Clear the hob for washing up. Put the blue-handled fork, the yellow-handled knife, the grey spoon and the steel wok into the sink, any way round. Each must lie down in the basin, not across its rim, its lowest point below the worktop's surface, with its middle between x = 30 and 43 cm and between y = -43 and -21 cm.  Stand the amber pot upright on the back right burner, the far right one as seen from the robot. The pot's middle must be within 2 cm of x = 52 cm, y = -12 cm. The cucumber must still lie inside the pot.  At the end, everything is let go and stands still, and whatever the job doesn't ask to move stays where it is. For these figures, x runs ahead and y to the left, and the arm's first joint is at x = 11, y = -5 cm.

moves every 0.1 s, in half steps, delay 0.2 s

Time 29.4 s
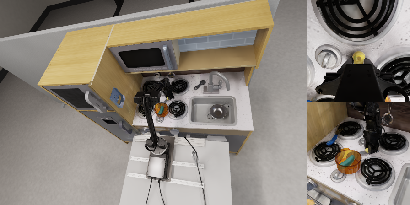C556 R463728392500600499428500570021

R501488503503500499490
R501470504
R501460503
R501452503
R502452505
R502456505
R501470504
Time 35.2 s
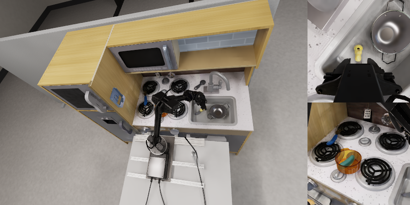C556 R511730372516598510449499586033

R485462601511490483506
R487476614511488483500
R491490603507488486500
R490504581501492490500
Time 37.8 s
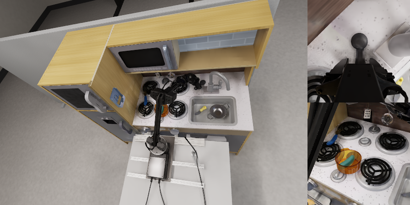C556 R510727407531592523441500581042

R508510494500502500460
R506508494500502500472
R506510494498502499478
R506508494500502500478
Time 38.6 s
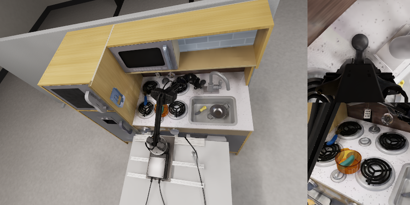C556 R511728407532592524441499580023

R484456492
R485452495
R485456495
R489472496
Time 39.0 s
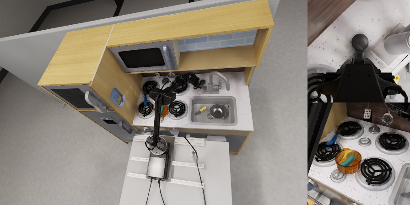C556 R510723405532592523441500581023

R492484499
R491492501
R491494501
R494494500
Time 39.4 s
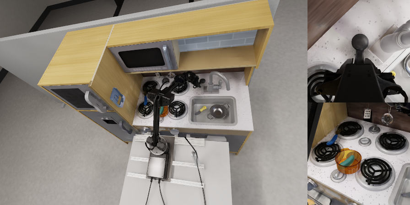C556 R510720404532592523442500581023

R494492500
R495492502
R497496503
R497498501
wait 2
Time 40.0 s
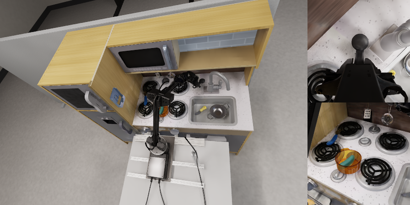C556 R509719404532592523442500581023

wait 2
R498498482500502500490
R495498462499506502490
R487496423495514509490
R482496396490522516490
R493496383488528521490
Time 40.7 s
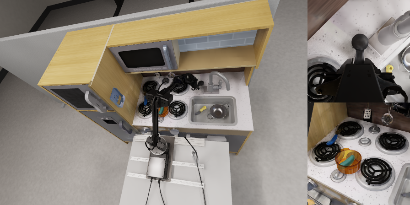C556 R506720399530593520442501581023

R509496380489528526490
R522514402489524524490
R529532425493520521490
R530552458496516518490
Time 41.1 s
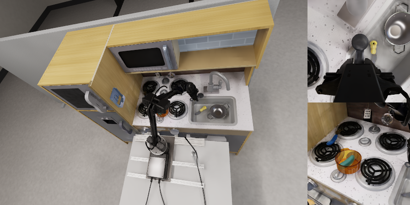C556 R503720379517598510455499590023

R530566475496514516490
R522568487499508510490
R517556493
R510540495
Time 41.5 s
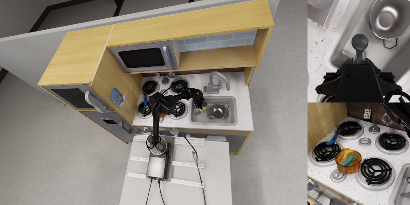C556 R507729371506600505464497593023

R508532496
R507524498
R506520496
R507514498500500500514
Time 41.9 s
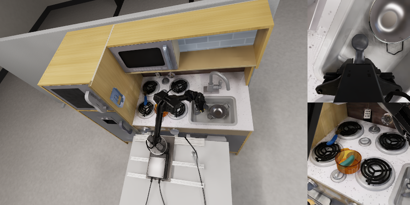C556 R508735371505600506465496594023

R507510498500500500514
R506510496500500500512
R508506496
R507504498
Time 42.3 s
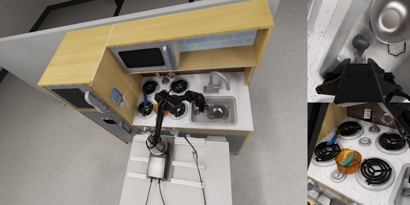C556 R508737371505600506464496593035

R508504496
R507504498
R504502499
hold
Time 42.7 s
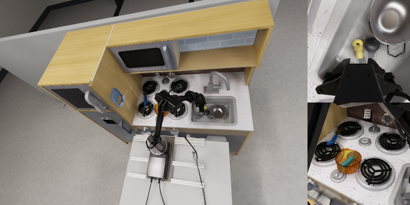C556 R508737370505600506465496593035

hold
hold
R497480497497500501500
R494458494
R484438498
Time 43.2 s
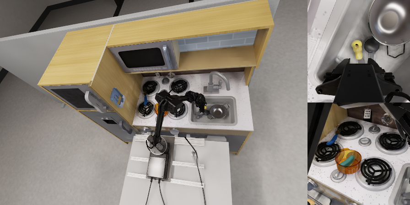C556 R508738370505600506465496593035

R476422506
R450430514500492500500
R426442518501486503500
R394456530503466503500
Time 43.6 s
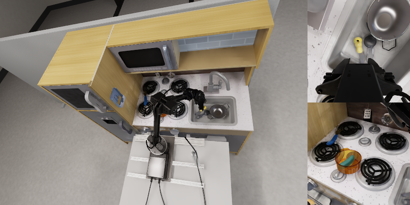C556 R507727370505600506466496594035

R373466535505448504500
R361476539506434506500
R358482540506428508500
R364486541506428506505
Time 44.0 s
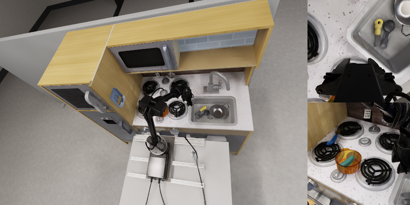C556 R488720376501600509444493582035

R367486539508426507505
R364492536506426508500
R361498533504428508500
R360498530502432507500
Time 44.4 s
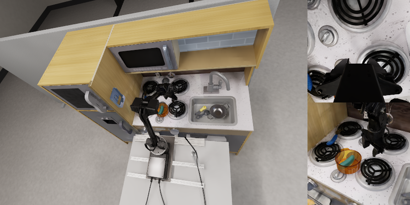C556 R463718384491599512412486545040

R360498529502438507500
R382496521501454504500
R402498514499468502500
R429500509497482501500
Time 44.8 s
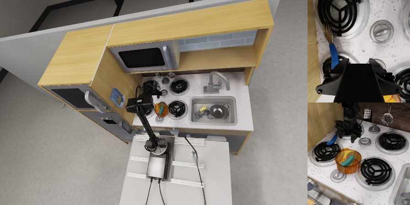C556 R439716392482598511402481505040

R448500503498490499500
R471500498
R485500495
R493500495
